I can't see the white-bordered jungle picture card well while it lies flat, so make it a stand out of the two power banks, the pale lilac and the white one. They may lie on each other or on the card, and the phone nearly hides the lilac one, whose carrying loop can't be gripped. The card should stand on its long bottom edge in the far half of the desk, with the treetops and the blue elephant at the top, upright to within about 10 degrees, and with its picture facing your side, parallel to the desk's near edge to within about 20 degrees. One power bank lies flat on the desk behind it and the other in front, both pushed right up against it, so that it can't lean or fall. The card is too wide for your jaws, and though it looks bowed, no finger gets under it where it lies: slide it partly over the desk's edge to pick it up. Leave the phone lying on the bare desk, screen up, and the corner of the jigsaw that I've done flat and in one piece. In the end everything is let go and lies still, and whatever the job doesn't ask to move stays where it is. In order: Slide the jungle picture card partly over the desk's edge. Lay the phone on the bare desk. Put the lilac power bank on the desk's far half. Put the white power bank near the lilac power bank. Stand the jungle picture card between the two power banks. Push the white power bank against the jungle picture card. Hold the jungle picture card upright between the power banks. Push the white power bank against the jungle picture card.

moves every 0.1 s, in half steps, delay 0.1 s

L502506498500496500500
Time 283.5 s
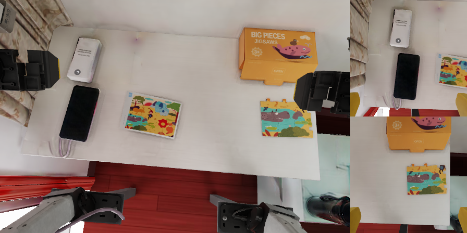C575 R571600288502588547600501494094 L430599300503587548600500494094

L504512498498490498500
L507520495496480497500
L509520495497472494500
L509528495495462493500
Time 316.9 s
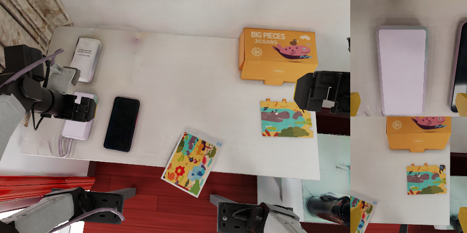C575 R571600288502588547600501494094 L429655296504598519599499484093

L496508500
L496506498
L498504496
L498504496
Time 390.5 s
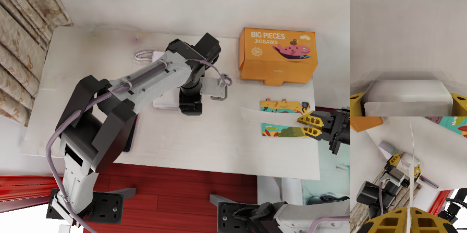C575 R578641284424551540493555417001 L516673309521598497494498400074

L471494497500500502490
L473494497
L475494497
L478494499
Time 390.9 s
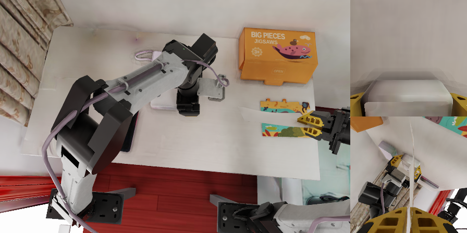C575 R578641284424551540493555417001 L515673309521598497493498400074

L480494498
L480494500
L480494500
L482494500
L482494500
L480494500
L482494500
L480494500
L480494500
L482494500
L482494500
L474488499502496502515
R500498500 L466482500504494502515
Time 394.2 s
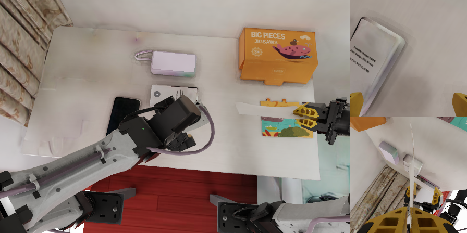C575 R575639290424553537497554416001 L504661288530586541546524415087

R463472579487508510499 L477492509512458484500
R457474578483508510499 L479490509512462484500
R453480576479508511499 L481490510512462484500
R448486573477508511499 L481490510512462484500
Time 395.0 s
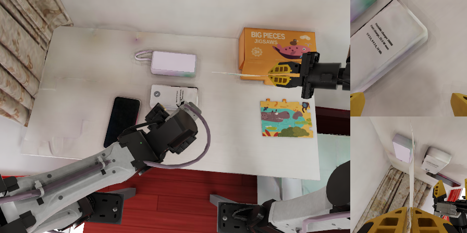C575 R557631312424557530496543410001 L500664289524580555575521437084

R427516547464508506499 L481504508507460487500
R426518541464508504499 L481506508507460487500
R424522537464508504499 L483504508507460487500
R423526533464508502499 L485502508507460487500
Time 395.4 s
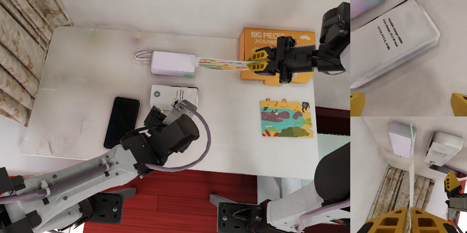C575 R543630318422559522495530405001 L500664290520578559585516450084

R421528528462508503499 L487500510507460487500
R448526522472508501499 L489496509507468489500
R448530520474508501499 L491496509507468489500
R440532523474506499499 L491496509507466489500
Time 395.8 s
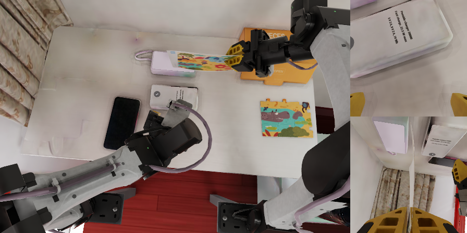C575 R531631321422561515494516402001 L499666290515577562593511464084

R428536523472504499499 L491498509507464487500
R422546518474504499499 L496496515506462485500
R429550515476506499499 L500494520508464485500
R441552509476506499499 L500494520508468487500
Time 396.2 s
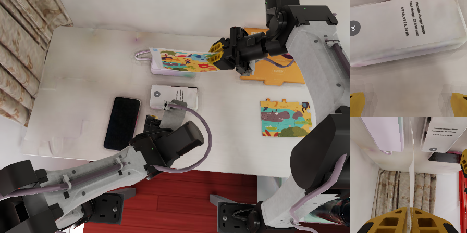C575 R519633323422561510494508400001 L497669290509578562597506478084

R464550504476506499499 L500490516509476489500
R472554503480506498499 L503492522509482491500
R477556507486504498499 L503496528509486493500
R474558501486502498499 L504498530509488495500
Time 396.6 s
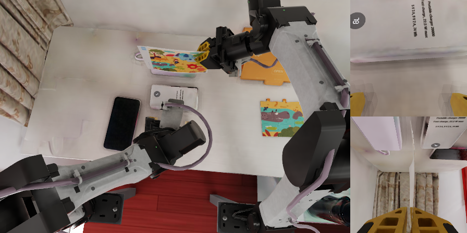C575 R513636324422562508492503400001 L497671291507578563599502487084

R475560497484502498499 L499496528507488495500
R485554496486502498499 L499490526508490497500
R490550497488502497499 L501490528508492497500
R492550499490502497499 L504490530508494497500
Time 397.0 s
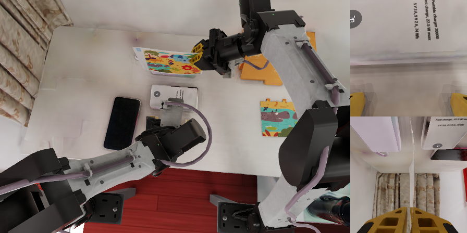C575 R510638324421561507492501400001 L497673292506578563599501489084

R492550499490500497499 L502492532508494499500
R492550497490500497499 L501492528508496499500
R494544499492500499499 L503490526506498499500
R498540500494500499499 L503488524506498501500
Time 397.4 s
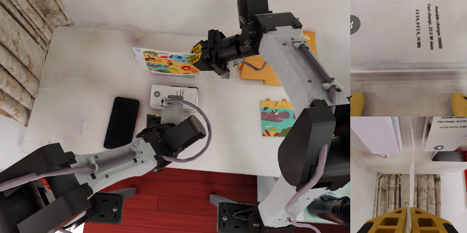C575 R509640325422562508491501400001 L498674295506577564600500491084

R498538500492500499499 L504488520
R498536498492500499499 L504488518
R498536498492500499499 L502488516
R498536498492500499499 L502488514
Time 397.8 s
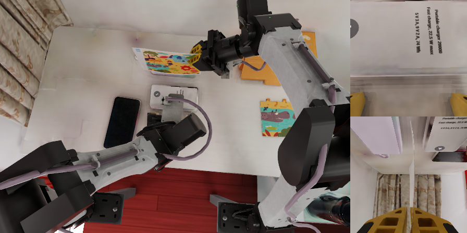C575 R509640325422561508491502400001 L498674296505577564600501491084

R498536498492500499499 L502486516506498499500
R498536498492500499499 L502486516506498499500
R498532498492500499499 L502486514506498499500
R498522498 L502486514506498499500
R498508500 L502486514506498499500
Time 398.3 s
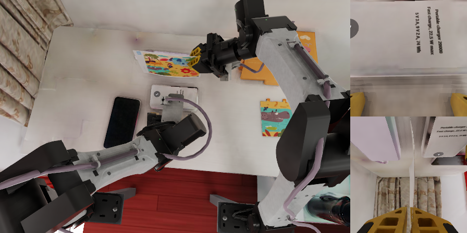C575 R509644325422562506491499400001 L498674296505577563600501491084

L502486514506498499500
L502486514506498499500
L502486514506498499500
L501488512
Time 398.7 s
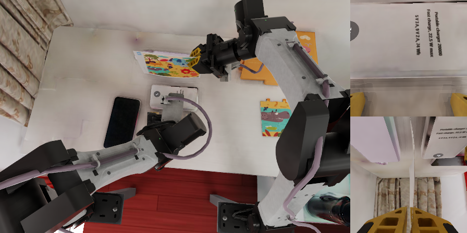C575 R509644325422562506491498400001 L498674296505577564600501491084

L499492508
L499494506
L499494506
L499494506
L497494506
L499494506
L497494504
L497494504
L497494504
L497494504
L497494504
R500504500 L498494504
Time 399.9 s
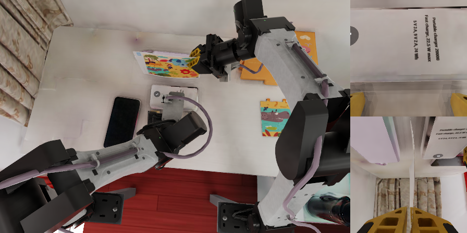C575 R509645325422562506491498400001 L498673297506576564600500491084

R500510502 L498496504
R500524500 L500496502
R502538496
R501534492
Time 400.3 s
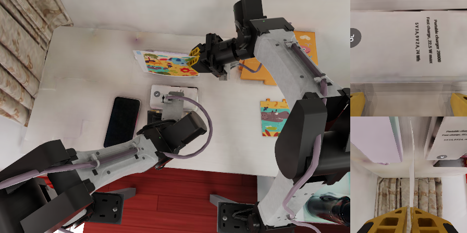C575 R509646326422562507491500400001 L498673297505576565600501491084

R503532492
R502526496
R502528496
R503524494
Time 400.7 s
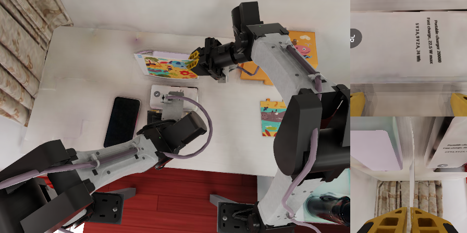C575 R509650326422562507491500400001 L498673297505576565600501492084

R503522492
R501520494
R501522494
R501520492
